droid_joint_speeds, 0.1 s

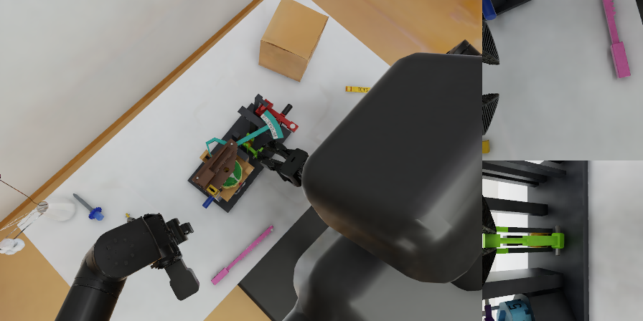R joints -11 -38 90 -99 133 17 63, 256 -78 112, 77 10 -63, -12 99 0, 14. L joints -48 66 -87 -114 -64 -42 -53, 243 250 148, 1 0 -100, 26 97 0, 31. Camera 140 119 1049, 14 -14 -98, -70 -71 0

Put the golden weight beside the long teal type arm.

[0.11, -0.13, 0.07, -0.30, 0.17, 0.04, 0.26, 1.00, 0.00, 0.00, 0.00, 0.00, 0.00, 0.00, 0.00, 0.68]
